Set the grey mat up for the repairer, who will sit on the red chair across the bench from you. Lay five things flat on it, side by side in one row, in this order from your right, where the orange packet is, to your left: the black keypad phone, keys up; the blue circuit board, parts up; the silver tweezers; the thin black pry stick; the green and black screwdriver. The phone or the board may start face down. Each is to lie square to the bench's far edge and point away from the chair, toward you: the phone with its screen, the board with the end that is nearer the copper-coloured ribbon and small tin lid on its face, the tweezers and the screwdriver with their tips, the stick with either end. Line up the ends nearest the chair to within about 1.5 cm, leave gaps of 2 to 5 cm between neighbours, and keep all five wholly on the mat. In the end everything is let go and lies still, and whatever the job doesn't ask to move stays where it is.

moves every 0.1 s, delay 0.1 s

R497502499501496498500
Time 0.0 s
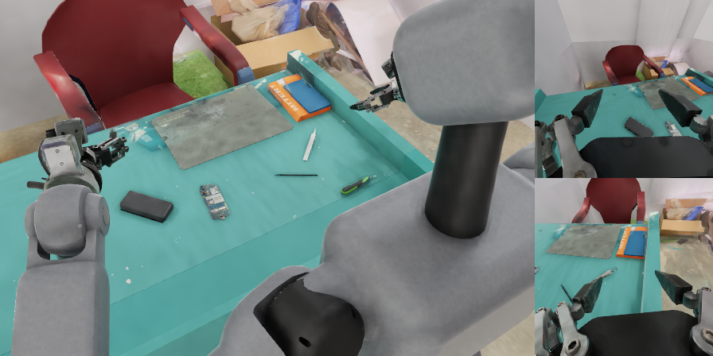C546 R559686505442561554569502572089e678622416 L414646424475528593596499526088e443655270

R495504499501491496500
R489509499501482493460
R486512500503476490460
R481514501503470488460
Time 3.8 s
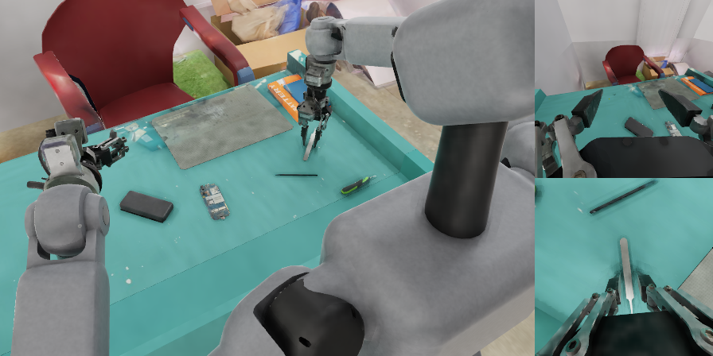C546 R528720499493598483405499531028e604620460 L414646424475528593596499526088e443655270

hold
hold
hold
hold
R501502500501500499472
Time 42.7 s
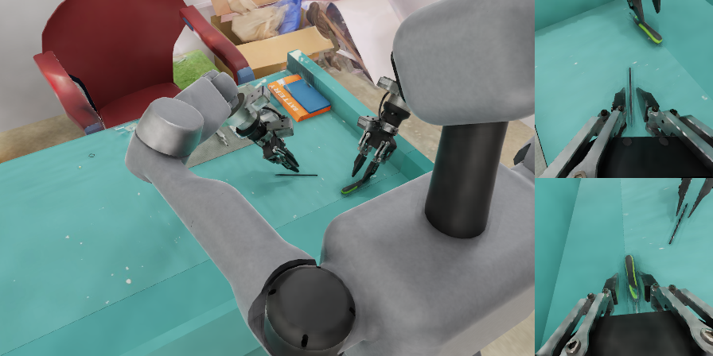C546 R555713459455575452447521582035e653616443 L519715471565576499498501400020e457624390

hold
L499503499
L500505499
L500511499
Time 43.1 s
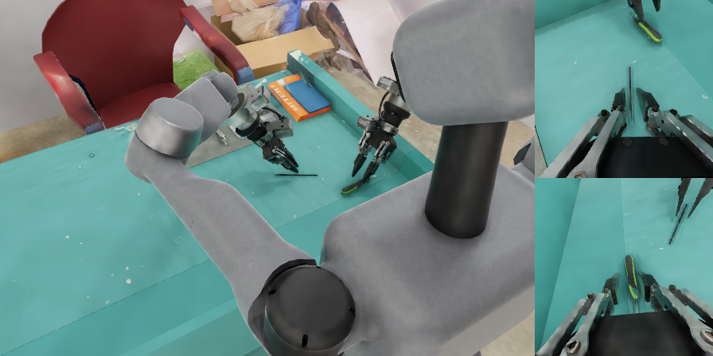C546 R555713459455575452447521582035e653616443 L518716471564577499498500400020e457624390

L500514499
L500513499
L500510499e497513498
L500505500e496511498
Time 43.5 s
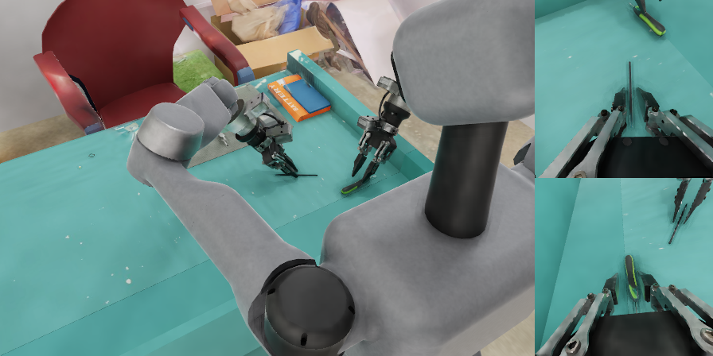C546 R555713459455575452447521582035e653616443 L518720470564577499497501400020e457627390

L502502500
L501502499
L500502499
L500502499
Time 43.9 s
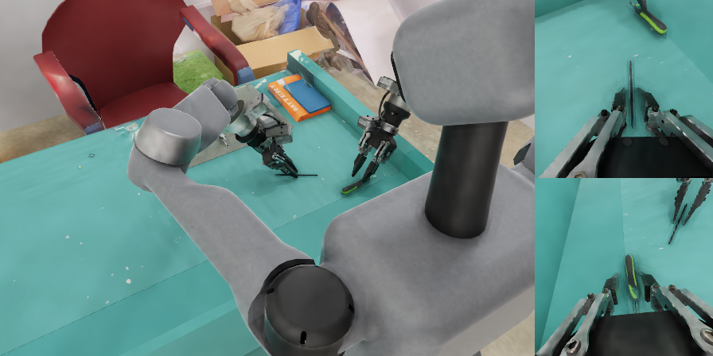C546 R555713459455575452447521582035e653616443 L518720471564576499498501400019e456629389

L500502499
L500502499
L500502499
L501502499500500500481
L501501499500500500481
L501501499500500500488
hold
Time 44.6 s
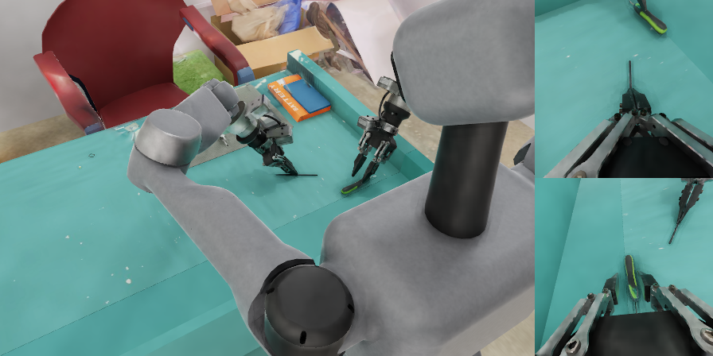C546 R555713459455575452447521582035e653616443 L519721470564576499498501400003e456629389

L500494500
L500489500
L500477501e494494495
L500469502e493490494
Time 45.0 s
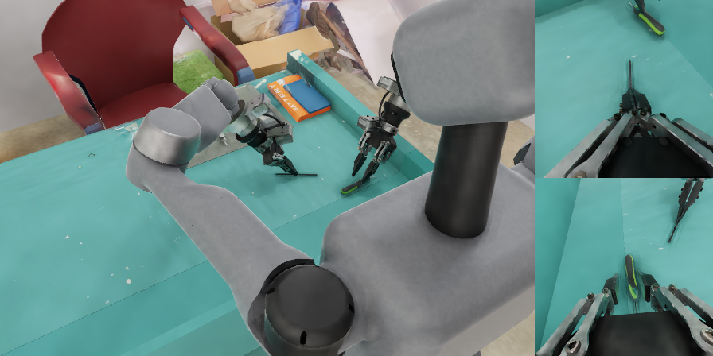C546 R555713459455575452447521582035e653616443 L518718470564577499498500400003e455628389

L502476503
L502489502
L502497500
L501497500
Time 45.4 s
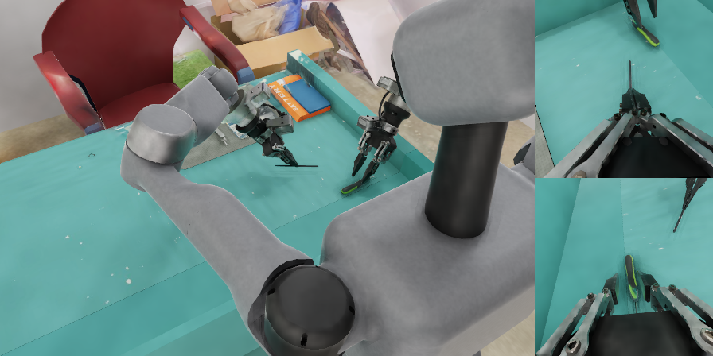C546 R555713459455575452447521582035e653616443 L518713470564577499498501400003e454626388

L501498500
L500498501
L500498501
L500498501
hold
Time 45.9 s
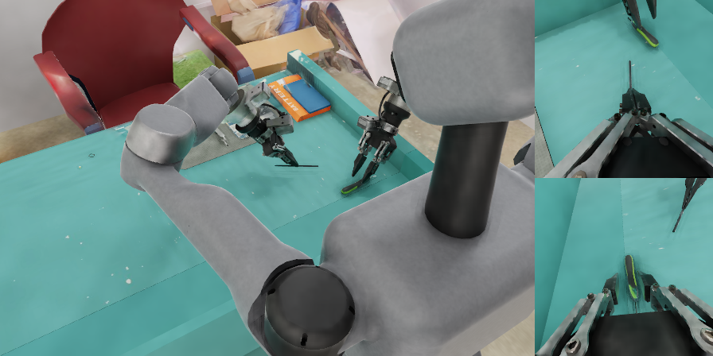C546 R555713459455575452447521582035e653616443 L519712470564577499498501400003e454626387

hold
hold
L494500504500494500499
L489500508500489500499
L475501514499477500498
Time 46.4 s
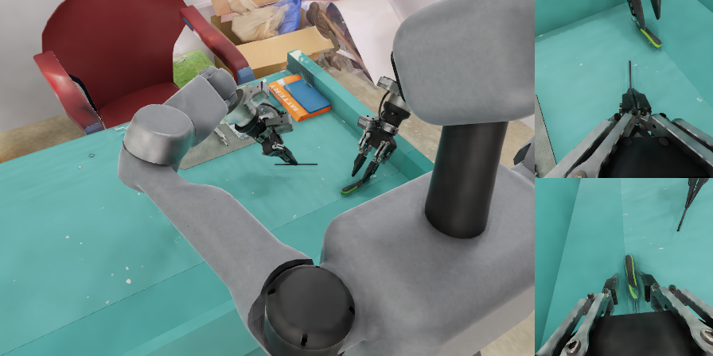C546 R555713459455575452447521582035e653616443 L516712472564577505506501400003e451625384

L467502520499468500498
L458502522500462500498
L459501523500460500498
L459501522499459500498
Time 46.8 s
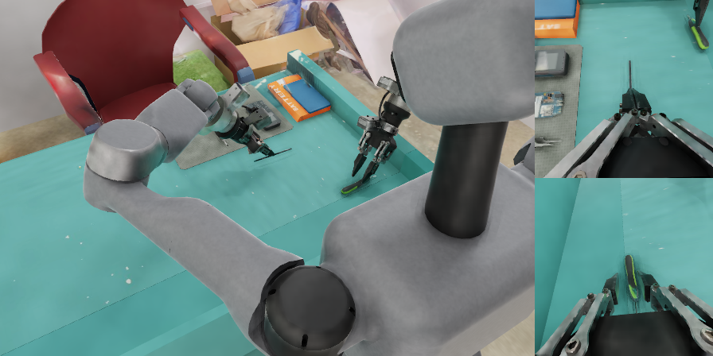C546 R555713459455575452447521582035e653616443 L496712485549577542564501423003e440626373

L460502523500459500498
L460503523500459499498
L460503523500459499498e499508499
L459503524500459500498e507503511
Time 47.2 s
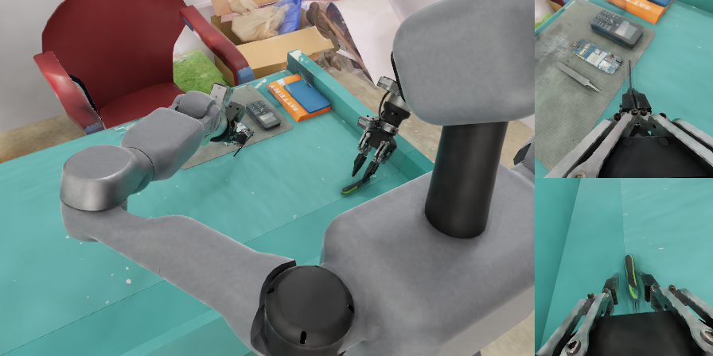C546 R555713459455575452447521582035e653616443 L479713495520576562595500469003e437630368

L457503525499459501498
L459503526499460500499
L458504527500460500498e528508535
L465508522501467500498e529505533
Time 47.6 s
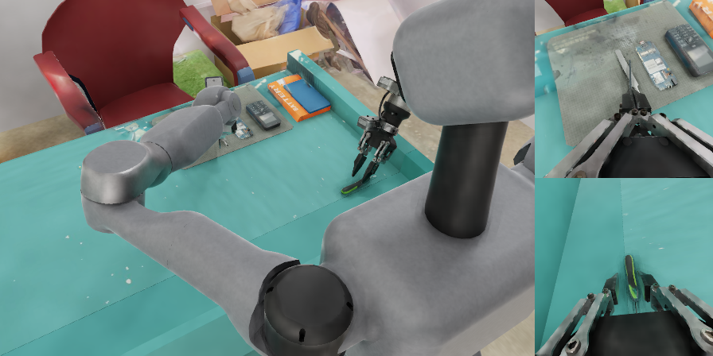C546 R555713459455575452447521582035e653616443 L462714505483577562596499528003e443633376

L470511516500475502498
L479514507499486501498
L492513504500495500498
L496506501
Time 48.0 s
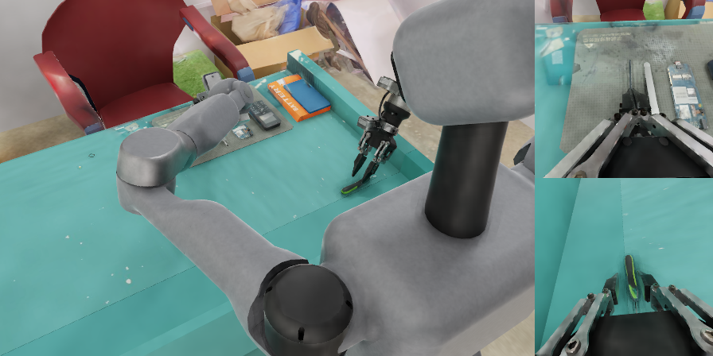C546 R555713459455575452447521582035e653616443 L454717510468576556587501549003e450636384

L500503500
L502502500
L501502500
L501502500
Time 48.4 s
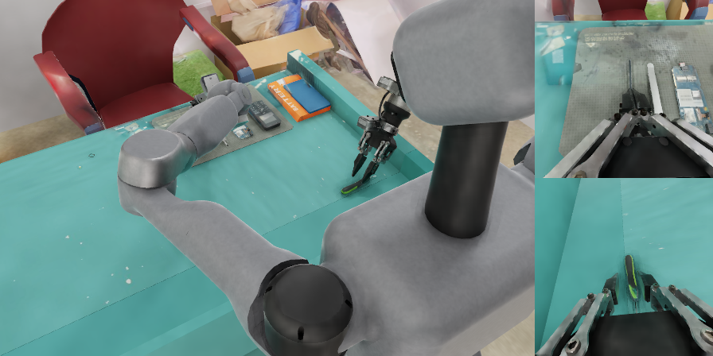C546 R555713459455575452447521582035e653616443 L454718510468576556587500549003e450636384

hold
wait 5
L499504500
L498509501499499500499
L498506500499499500516
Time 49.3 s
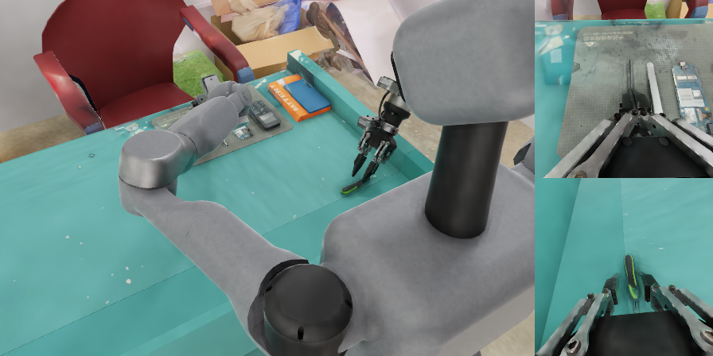C546 R555713459455575452447521582035e653616443 L453720510468576556587501549003e451637385

L499500500500500500517
L499498500500500500514
L499498500500500500505
L499498500
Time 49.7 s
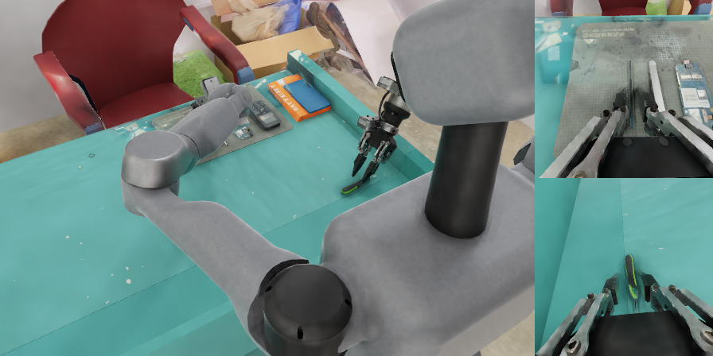C546 R555713459455575452447521582035e653616443 L453720510468576556587501549018e451637385

L500498500
hold
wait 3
R500503499500499500500
R500505498500498500500
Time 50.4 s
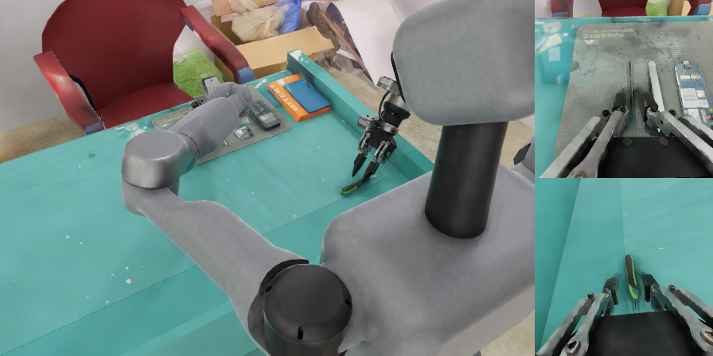C546 R555713459455575452447521582035e652616444 L453720510468576556587501549018e451637385

R500511498
R500515498500498500500
R501514498
R501511499
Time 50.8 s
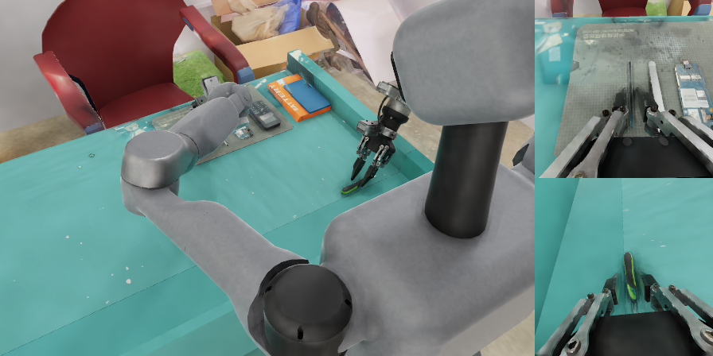C546 R555717459455575451445521581035e651617445 L453720510468576556587501549018e451637385

R499507500499500500490
R499504500499500500490
R498503500500499500468
R498502500500499500473
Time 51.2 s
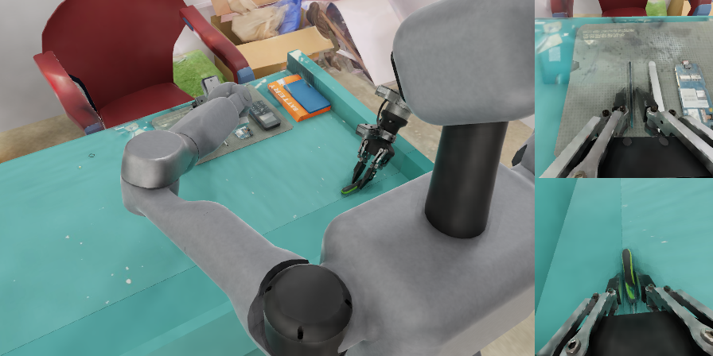C546 R555719459455574450445521581017e650618446 L453720510468576556587501549018e451637385

R498501500500500500483
R499501500500500499485
R500496500500500499485
R500491499500500500485
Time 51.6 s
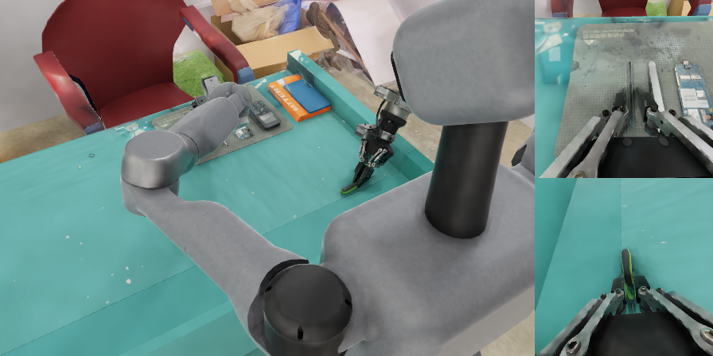C546 R555719459456575450445521581016e650617445 L453720510468576556587501549018e451637385

R499480499
R499471499
R498478500
R498491500
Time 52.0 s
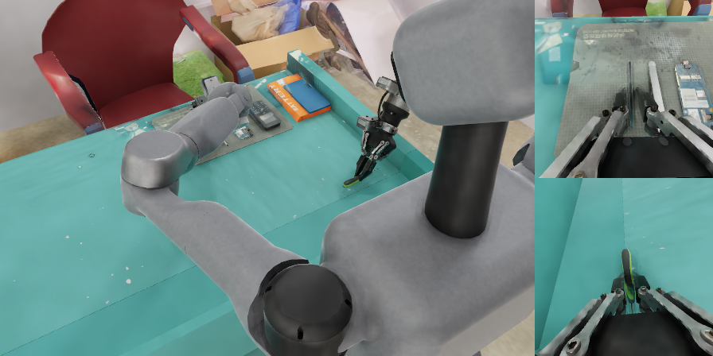C546 R555711460455575451445521581016e652616444 L453720510468576556587501549018e451637385

R500499498
R500499498
R500499498
R500500498
R500500498
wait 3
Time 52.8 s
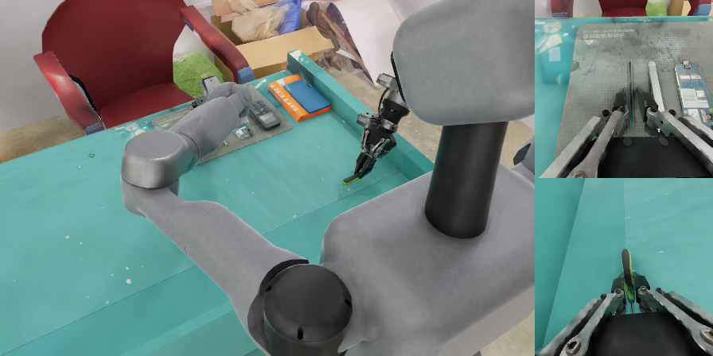C546 R555711459455574451446521581016e651616444 L453720510468577556587501549018e450636384

hold
R492500503500503500490 L499495499
R484500507500506500490 L499490498
R467501512500512500490 L493480490500500500540
R453501518500518500490 L490474482500500500540
R443501520500522500490 L481469469501500500533
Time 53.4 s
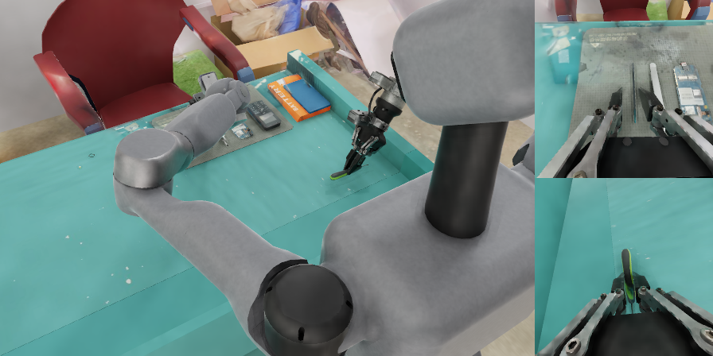C546 R543711465447574460461521590016e648615446 L450713506467577555586501550046e446633379

R438502521500523500490 L481468460501501500515
R436502520500523500490 L477469453500501500505e467473454
R436502520500524499490e473509515 L479469452e472473452
R435502520500524500490e469510516 L476470450
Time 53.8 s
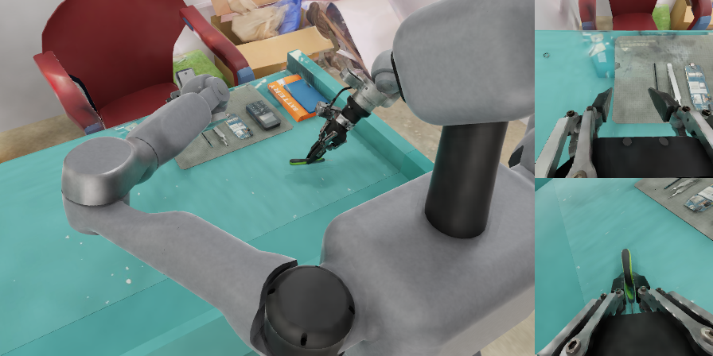C546 R518712476436575482498521598016e639617451 L440700488468577556587500550060e434625363

R433501519500523501490 L475472449
R434502519500523500490 L479475454
R434502520500524500490 L481477460
R433502521500524500490 L488484472e494484469
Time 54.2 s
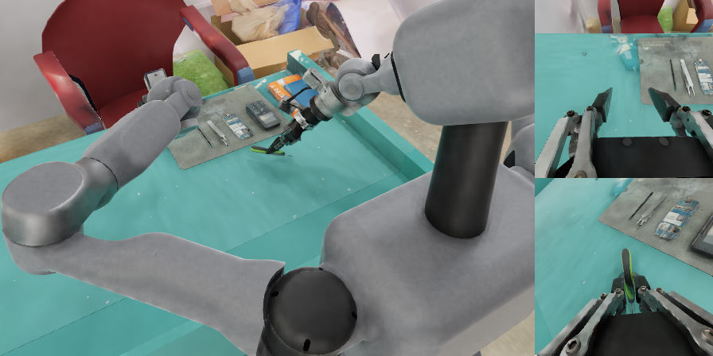C546 R493712487434575507534521592016e623620457 L429690469467577555587501550060e427618344

R432501521500524500490 L492489482e498485480
R431500522501525500490 L497496492
R431500522501525501490 L498500496
R432502520500524501490 L501502499
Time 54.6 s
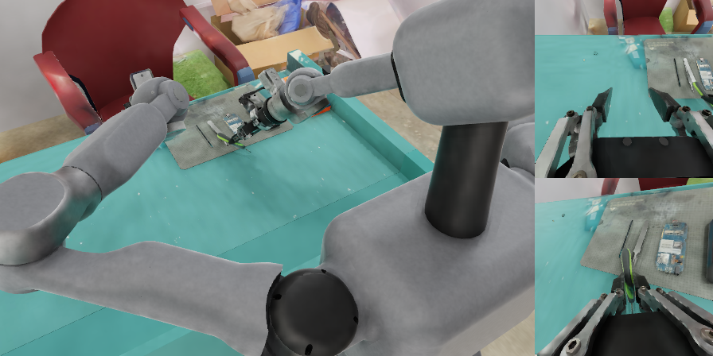C546 R468713497441575531565521573016e597626460 L427687465468576556587501550060e425615337

R433503522500524501490 L501502499
R444505519500520501490 Le502492501
R455507514500516501490 Le502490501
R475509510500510500490e464522484
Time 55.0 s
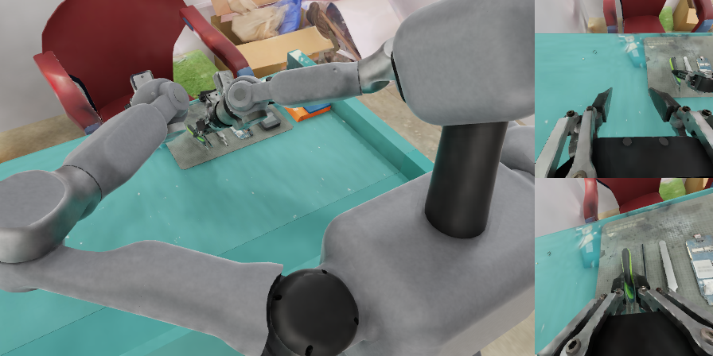C546 R447715505452574547583521552016e571632455 L427687465468577556587501549060e426614337

R486508504500505500490e482519491
R496507501
R498503500
hold
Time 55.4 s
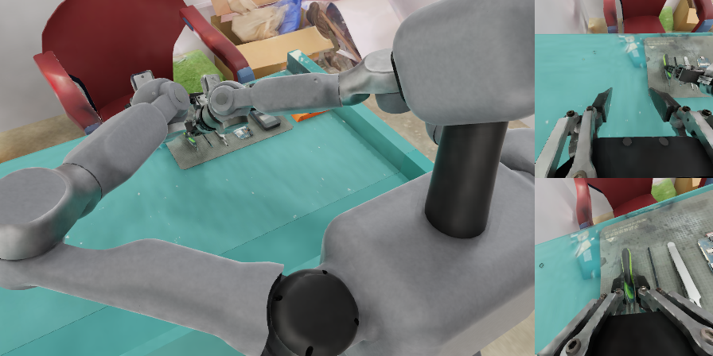C546 R443717506454575549585521548016e564637452 L427687465468577556587501549060e426613337

hold
R498500499
R498500499
hold
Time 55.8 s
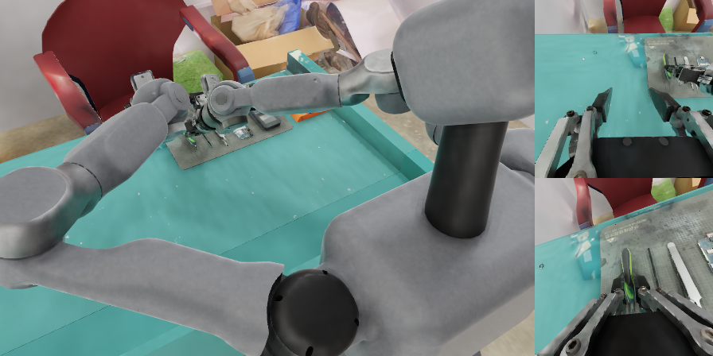C546 R443717506454574549585521548016e564637452 L427687465468577556587501549060e426613337

hold
hold
R500505500500499500490
R500509501500498500490
R499506501500498500519
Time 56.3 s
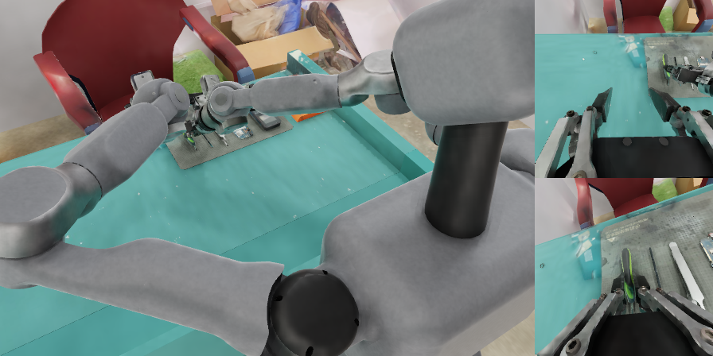C546 R443718506453574548584521549016e564638452 L427687465468577556587501549060e426612337

R499500500500500500519
R499498500500500500517
R498498499500500500506
hold
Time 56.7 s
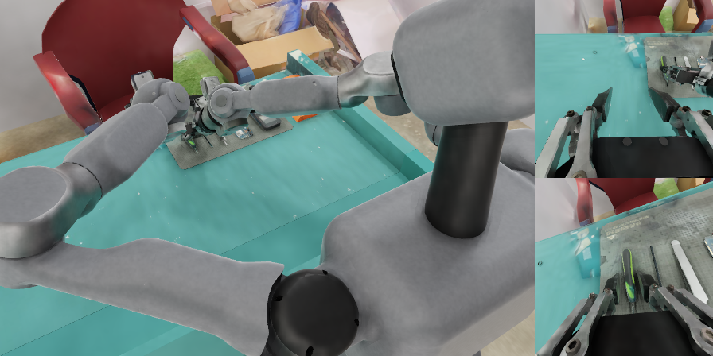C546 R442718506453575548584521550033e563638452 L427687465468577556587501549060e426612337

hold
hold
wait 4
R500495500
R500490500
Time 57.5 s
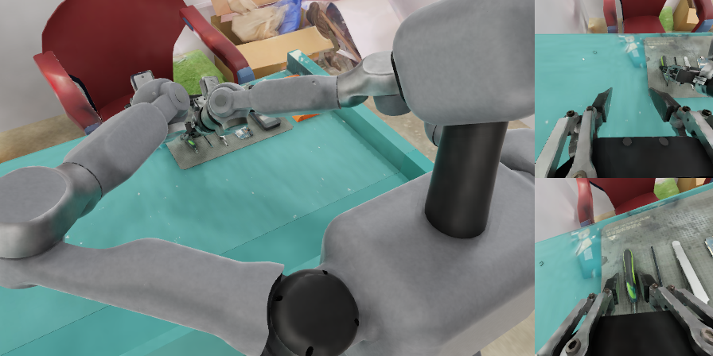C546 R442718506454575548584521549033e564637452 L427687465468577556587501549060e426612337

R504479500
R510471500501500499500
R521462502502500497537
R529458499503499495537e527482511
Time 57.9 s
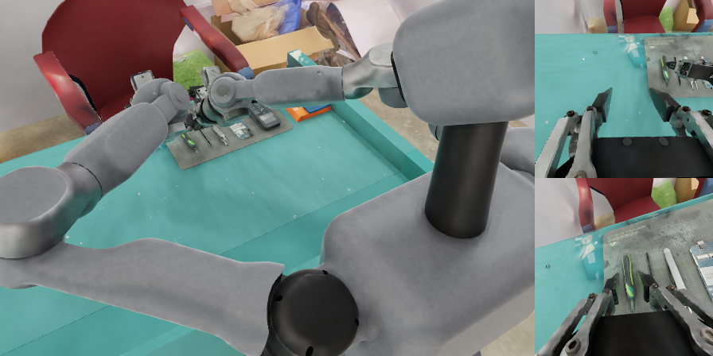C546 R447708506456575549585518549042e568632454 L427687465468577556587501549060e426612337

R540457500504500493528e534482513
R545458498504500493510
R542463497504499494500
R538466498504499494500
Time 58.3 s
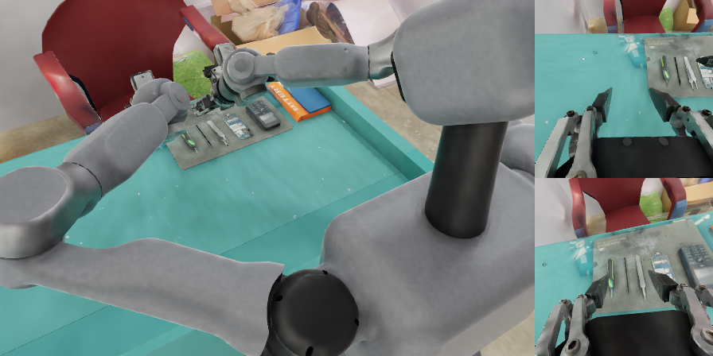C546 R464692506464577553587506550070e579625458 L427687465468577556587501549060e426612337

R527477498503500496500
R517484499503500498500
R508494499
R503498499
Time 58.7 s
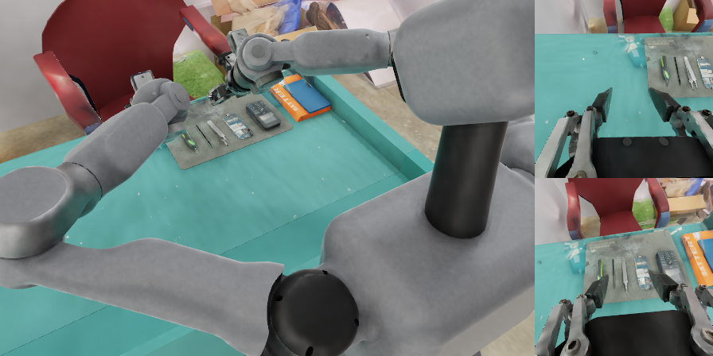C546 R471685506467576556587501550070e586620459 L427687465468577556587501549060e426612337

hold
hold
hold
hold
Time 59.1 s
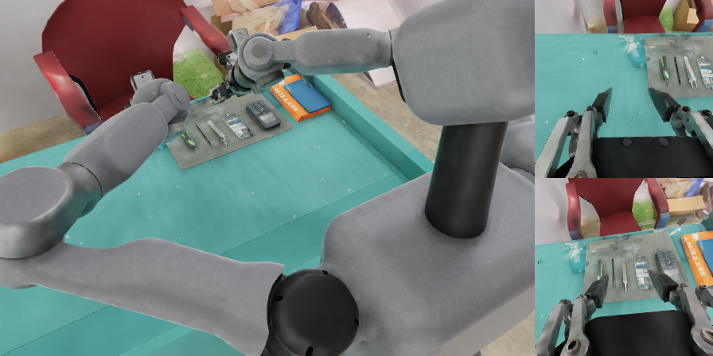C546 R471685505467576556587501550070e586619459 L427687465468577556587501549060e426612337

hold
hold
hold
hold
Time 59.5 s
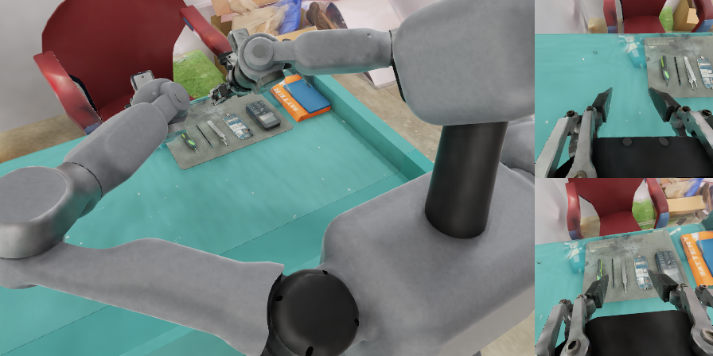C546 R472686505467576556587501550070e586619459 L427687465468577556587501549060e426612337

hold
hold
hold
hold
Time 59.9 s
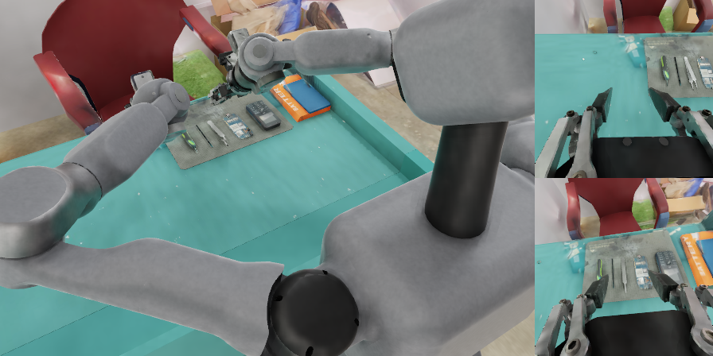C546 R472686505467576556587501550070e586619459 L427687465468577556587501549060e426612337

done
